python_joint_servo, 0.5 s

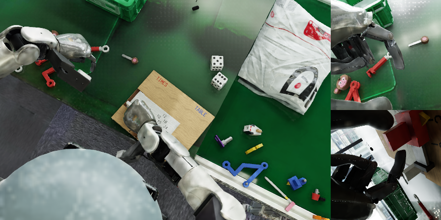R joints -48 11 83 -56 82 19 -7, 336 97 55, 41 -8 -91, 21 98 1, 29, tips 92 99 104, 39 143 134, 15 103 70, -4 109 76, -20 104 68. L joints -36 50 -36 -93 -23 -46 -6, 375 314 165, -26 -16 -95, -89 43 17, 38, tips 96 -103 97, 41 -149 134, 15 -102 70, -3 -112 70, -17 -107 70. Camera 141 -94 1157, 24 13 -96, 47 -88 0
right.servo_j([-0.837, 0.195, 1.443, -0.975, 1.423, 0.336, -0.124])
right.gripper.move(0.029)
right.move_thumb(0.092, 0.099, 0.104)
right.move_index(0.039, 0.143, 0.134)
right.move_middle(0.015, 0.103, 0.070)
right.move_ring(-0.004, 0.109, 0.076)
right.move_little(-0.020, 0.104, 0.068)
left.servo_j([-0.620, 0.876, -0.633, -1.623, -0.397, -0.800, -0.099])
left.gripper.move(0.038)
left.move_thumb(0.096, -0.103, 0.097)
left.move_index(0.041, -0.149, 0.134)
left.move_middle(0.015, -0.102, 0.070)
left.move_ring(-0.003, -0.112, 0.070)
left.move_little(-0.017, -0.107, 0.070)

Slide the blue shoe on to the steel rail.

right.servo_j([-0.864, 0.041, 1.409, -1.313, 1.400, 0.557, -0.128])
right.gripper.move(0.043)
right.move_thumb(0.094, 0.096, 0.104)
right.move_index(0.039, 0.149, 0.136)
left.gripper.move(0.042)
left.move_thumb(0.095, -0.103, 0.097)
